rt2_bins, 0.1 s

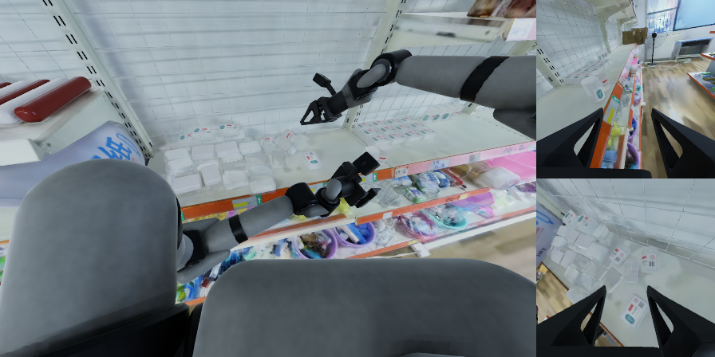R 611 -85 147, 33 63 -70, 67 -68 -30, 63. L 405 -239 67, 38 -91 -17, -92 -36 -13, 74. Base. Camera 64 62 434, 69 -1 -72, -1 -100 1

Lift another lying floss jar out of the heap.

0 127 128 122 124 131 128 78 128 128 129 128 128 128 42 128 128 128
